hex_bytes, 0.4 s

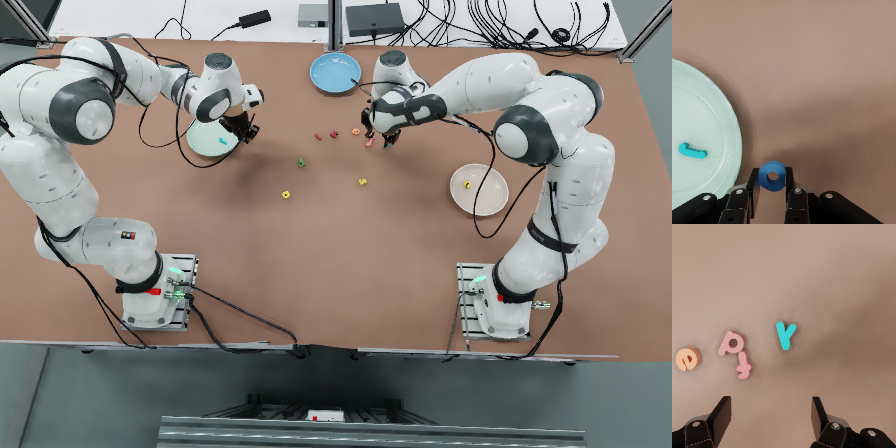R 153 1114 769, 0 100 -1, 76 -1 -65, 70. L -304 1115 769, -2 100 3, 94 3 -34, 25. Camera 1198, 1 93 38, 100 -1 0

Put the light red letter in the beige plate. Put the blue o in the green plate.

7FA7A89E38047FD8073699FB41D8E97F67E3569FFD
